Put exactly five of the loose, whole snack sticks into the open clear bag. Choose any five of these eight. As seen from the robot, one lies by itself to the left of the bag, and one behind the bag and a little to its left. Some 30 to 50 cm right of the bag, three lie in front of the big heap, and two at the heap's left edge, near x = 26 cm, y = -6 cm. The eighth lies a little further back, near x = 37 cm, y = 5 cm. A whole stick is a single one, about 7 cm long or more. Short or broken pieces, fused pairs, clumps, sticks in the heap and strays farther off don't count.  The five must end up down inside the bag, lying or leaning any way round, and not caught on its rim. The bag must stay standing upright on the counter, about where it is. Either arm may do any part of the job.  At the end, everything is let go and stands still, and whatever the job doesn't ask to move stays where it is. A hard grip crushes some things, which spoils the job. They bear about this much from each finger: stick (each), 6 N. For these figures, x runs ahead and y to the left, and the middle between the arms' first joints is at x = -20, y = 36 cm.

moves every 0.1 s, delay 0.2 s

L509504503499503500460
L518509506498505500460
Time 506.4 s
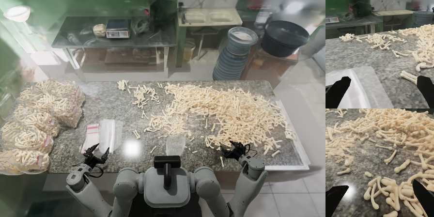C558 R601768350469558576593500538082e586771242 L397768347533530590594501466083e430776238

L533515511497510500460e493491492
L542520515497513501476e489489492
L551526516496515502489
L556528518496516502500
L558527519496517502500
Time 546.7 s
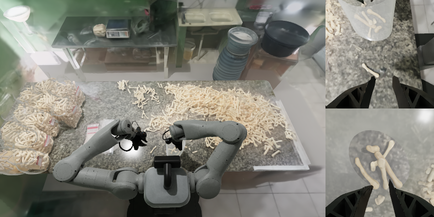C558 R520789353500600499468501595026e582679328 L469765347547588501499501400026e383709290

R529443501500504508500 L500560491501480481500
R542453498499506511500 L501558491502478479500e525556418
R551463497499508513500 L500557491502476479500e530526421
R557477494498509515500e556554443 L496553488502477483500
R559485495498510516500 L498544490503478484500
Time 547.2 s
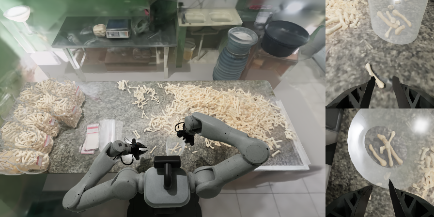C558 R535763351486599495474501597026e601679304 L468793347567569527533504406026e387745261

R552493495498509516500 L499528493502484488500
R546497497499507514500 L499518495501489492500e515502480
R531499499500505511500e500501468 L499508499501495496500e506499492
R530499499500506507500e493480470 L500505497
R518500500500505503500
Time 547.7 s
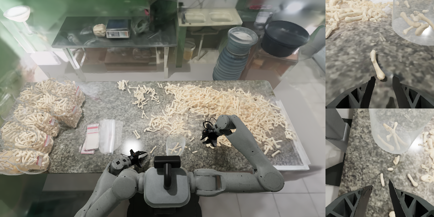C558 R561758348462592494486501599026e620707283 L467808345569552551559501419026e399750239

R506500501
hold
hold
hold
hold
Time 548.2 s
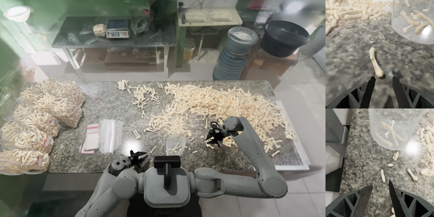C558 R567758348457590495490500600026e619702276 L467809344569552551559500419026e400750239

L507507505
L513514509
L515516512
L515515512
L511510510
L507506507
L502503504
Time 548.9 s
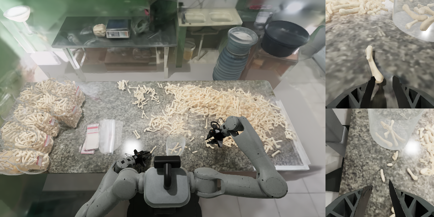C558 R567758349457590496491500600026e618702276 L473816348569552550559499419026e399756245

L500501502
hold
hold
hold
L500500501500499500484
L500500500500499500484
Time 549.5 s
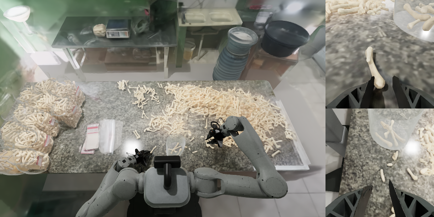C558 R567758349457590496491500600026e618702276 L475817350569551550559500419026e399759247

L500500500500500500492
hold
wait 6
L500490500499503502500
L500480499498505504500
L501462501498509507500
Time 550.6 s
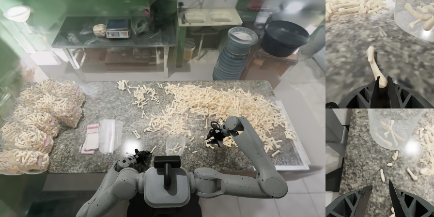C558 R567758349457590496491500600026e618702276 L475817350569552550559499419014e399758248

L502452500496513509500
L505442503497516511500
L505438504497518513500
L508436505499520515500
L509437507501520516500e475360586
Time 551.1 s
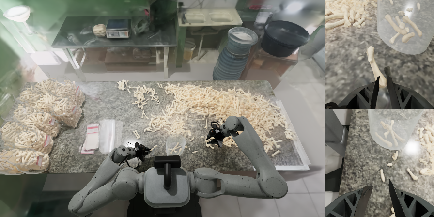C558 R567758349457590496491500600026e618702276 L476796348569567528541496409013e389747262

L511442507502521518500e506318577
L509447506499521524500e536330566
L522449505500525526500e561362563
L534454502501528525500e573399555
L538472502503526523500
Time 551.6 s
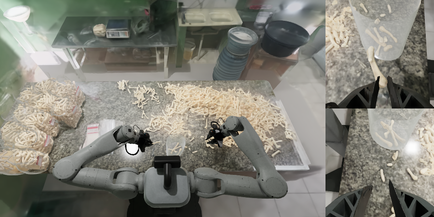C558 R567758349457590496491500600026e618702276 L481768350556583505510499400013e387699294

L539483504504524520500
L543490503505523519500
L545494505507523518500
L541498504507521516500e565490524
L537501503507518514500e556498519
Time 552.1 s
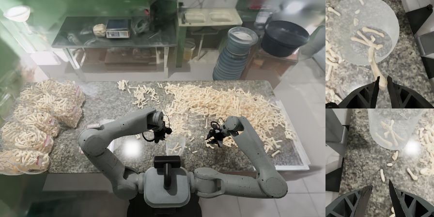C558 R567758349457590496491500600026e618702276 L501754352519598493465500406013e423666315

L527507500504513509500
L517512500503508505500
L507508500501504502500
L503503500
hold
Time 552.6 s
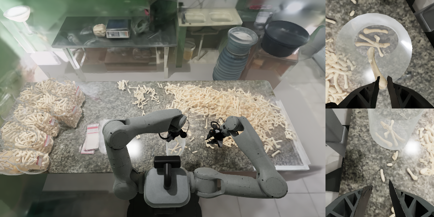C558 R567758349457590496491500600026e618702276 L514756353500600499444500417013e446664322

hold
hold
L501511500
L501521499
L500538497
L501549497
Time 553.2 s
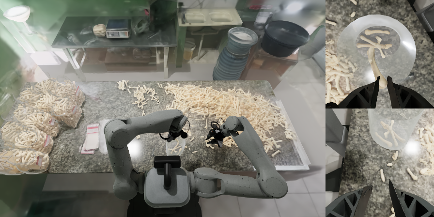C558 R567758349457590496491500600026e618702276 L515759353501600500443500418013e447665324

L503555495e508529532
L505557496e509535534
L506552493
L501545494
L499531497
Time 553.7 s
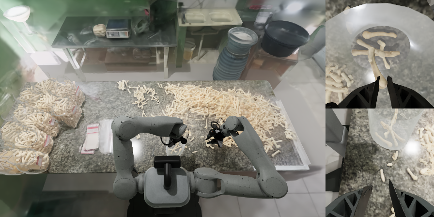C558 R567758349457590496491500600026e618702276 L517783354501600501443501418013e451676335

L499521498
L500510500500499501508
L499504500500499501508e498506504
L499501500501500500505e496504503
hold
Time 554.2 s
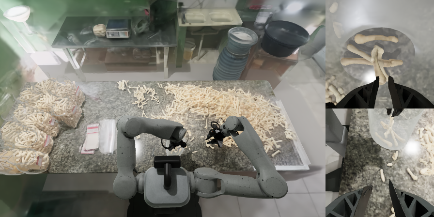C558 R567758349457590496491500600026e618702276 L518795353499600500444499417018e454683341

hold
hold
hold
hold
hold
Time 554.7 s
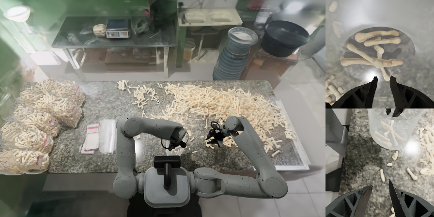C558 R567758349457590496491500600026e618702276 L517795352500600500444500417020e453683341

hold
L500489500
L499478500
L495460501499498498500
L491447500499497497500
L480441502498493495500
L469441500497490492500e439487475
L456452499496486489500e421501472
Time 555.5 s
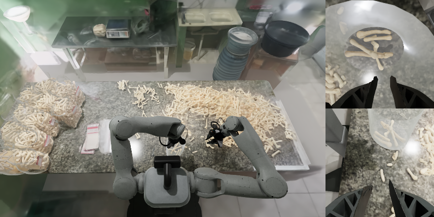C558 R567758349457590496491500600026e618702276 L514778351502600497447498415020e443677334

L449463496495483487500
L442476495495481486500
L440485496496481485500
L445493495496483486500
L452497495497484486500e442559450
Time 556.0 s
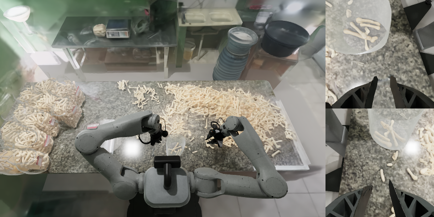C558 R567758349457590496491500600026e618702276 L489759349524597493471500404020e407680316

L466499497499488490500e460552462
L478500497499492492500
L489500498499496496500
L497500499
hold
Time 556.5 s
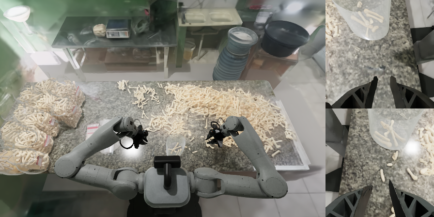C558 R567758349457590496491500600026e618702276 L470758347541591496492500400020e384701297

hold
hold
hold
hold
hold
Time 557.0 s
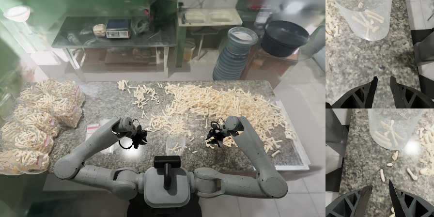C558 R567758349457590496491500600026e618702276 L470758347542591497493500400020e384702295

hold
hold
hold
hold
hold
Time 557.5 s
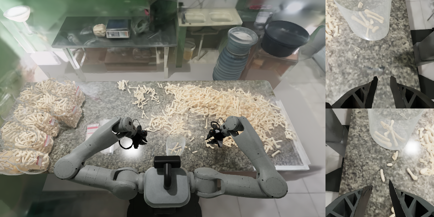C558 R567758349457590496491500600026e618702276 L470758347542591496493500400020e384702295

hold
hold
hold
hold
hold
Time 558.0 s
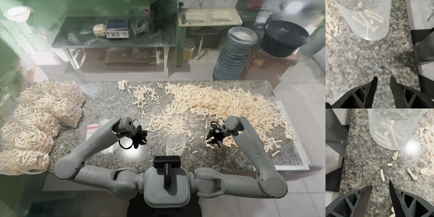C558 R567758349457590496491500600026e618702276 L470758347542591496493500400020e384702295

done
